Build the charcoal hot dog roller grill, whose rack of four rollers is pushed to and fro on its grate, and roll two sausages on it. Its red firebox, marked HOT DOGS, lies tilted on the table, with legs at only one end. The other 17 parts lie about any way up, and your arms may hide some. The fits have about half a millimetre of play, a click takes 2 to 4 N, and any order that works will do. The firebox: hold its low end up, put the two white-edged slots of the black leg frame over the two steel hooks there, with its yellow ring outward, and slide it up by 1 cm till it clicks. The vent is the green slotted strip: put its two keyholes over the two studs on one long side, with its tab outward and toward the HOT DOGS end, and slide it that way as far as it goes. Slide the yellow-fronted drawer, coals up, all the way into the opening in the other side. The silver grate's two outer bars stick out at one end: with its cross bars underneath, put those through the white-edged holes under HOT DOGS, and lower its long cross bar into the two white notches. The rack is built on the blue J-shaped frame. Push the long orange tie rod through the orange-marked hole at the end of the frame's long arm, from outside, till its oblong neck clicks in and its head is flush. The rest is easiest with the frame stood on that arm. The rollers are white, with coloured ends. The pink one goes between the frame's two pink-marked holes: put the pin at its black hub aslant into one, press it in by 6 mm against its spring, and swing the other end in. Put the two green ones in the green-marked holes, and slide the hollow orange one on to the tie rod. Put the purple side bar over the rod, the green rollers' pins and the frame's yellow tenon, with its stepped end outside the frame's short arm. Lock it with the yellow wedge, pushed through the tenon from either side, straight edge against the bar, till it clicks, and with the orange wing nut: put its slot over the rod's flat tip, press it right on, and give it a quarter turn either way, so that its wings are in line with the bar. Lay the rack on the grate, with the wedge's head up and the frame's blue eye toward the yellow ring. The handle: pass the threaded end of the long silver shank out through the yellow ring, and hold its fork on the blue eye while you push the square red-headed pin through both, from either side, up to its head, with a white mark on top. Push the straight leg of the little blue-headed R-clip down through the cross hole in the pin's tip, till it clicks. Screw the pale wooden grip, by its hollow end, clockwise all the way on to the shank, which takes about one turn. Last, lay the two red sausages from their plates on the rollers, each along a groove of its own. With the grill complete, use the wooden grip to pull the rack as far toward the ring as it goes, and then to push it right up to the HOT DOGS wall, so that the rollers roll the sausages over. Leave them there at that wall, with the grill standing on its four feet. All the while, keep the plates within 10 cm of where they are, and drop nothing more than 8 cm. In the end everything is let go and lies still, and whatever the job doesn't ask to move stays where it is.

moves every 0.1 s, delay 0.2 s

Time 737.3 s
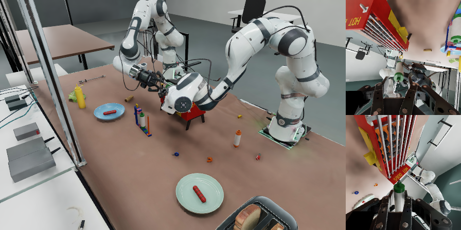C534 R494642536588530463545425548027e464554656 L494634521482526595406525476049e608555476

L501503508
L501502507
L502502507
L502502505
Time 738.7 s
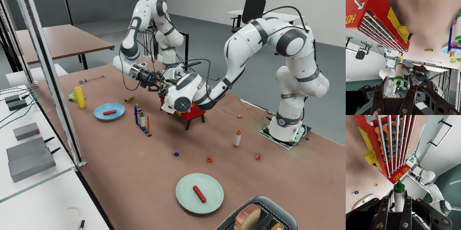C534 R494642536588530463546425548027e464554656 L494636524482526595406525476049e607556477

L501498499
L501498499
L501498499
L501498499
L502498499
L502498499
L502499500
L502499500
L502499500
hold
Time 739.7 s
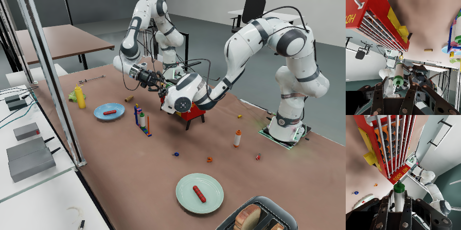C534 R494642536588530463546425548027e464554656 L494636524482526595406525476049e608556476

hold
hold
L501499500
L501499500
L500498503
L500498506500499499500
L500499506
L500499504
L500499502
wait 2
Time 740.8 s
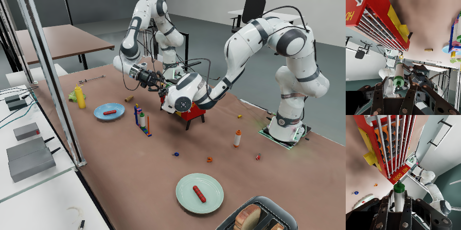C534 R494642536588530463546425548027e464554656 L494636525482525595406525475049e608555477

L500500502
L499500504
L500500504
L500500504
L500500503
L500500502
hold
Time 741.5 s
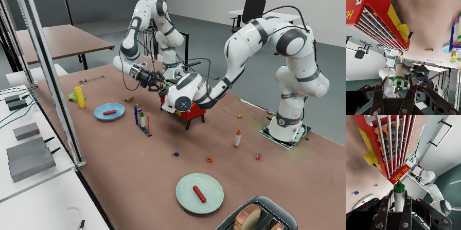C534 R494642536588530463546425548027e464554656 L494636526481525595407525475049e608555477

hold
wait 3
L499501501
L499502502
L499502502
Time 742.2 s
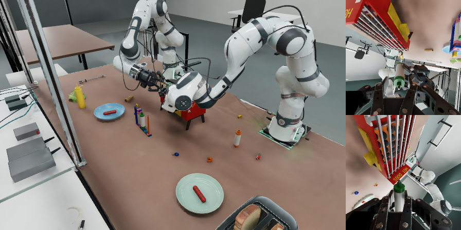C534 R494642536588530463546425548027e464554656 L494636527481526595407525475049e608555477

L499501502
hold
hold
hold
hold
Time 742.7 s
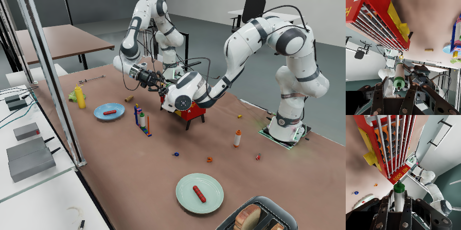C534 R494642536588530463546425548027e464554656 L494636527481526595407526475049e608555478

hold
hold
L499501501
L498501503
L498501503
L498501503
L498501501
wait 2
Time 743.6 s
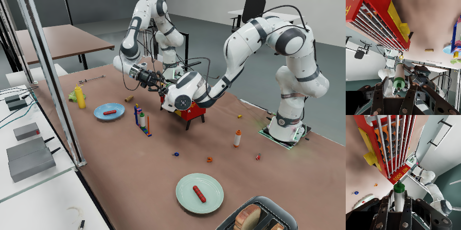C534 R494642536588530463546425548027e464554656 L494636528481526595407526475049e608555478

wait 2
L499501500500500500460
L499501500500500500460
L499501500500500500460
L499501500501501500469
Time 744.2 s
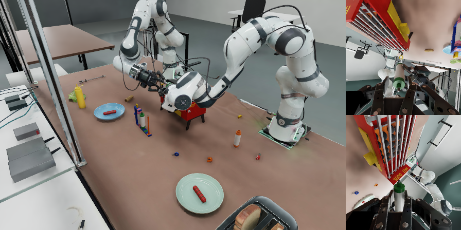C534 R494642536588530463546425548027e464554656 L494636528481526595407526474039e608555478

L500500500501501500472
L500500500501501500472
L500500500501501500472
hold
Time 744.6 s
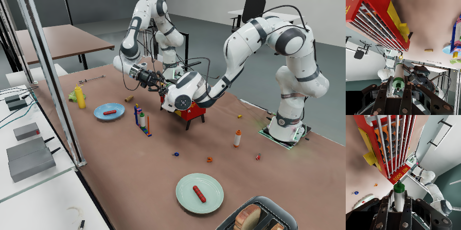C534 R494642536588530463546425548027e464554656 L494636528481526595407526474028e608555478

hold
hold
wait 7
R500500500500500500514
R500500500500500500514
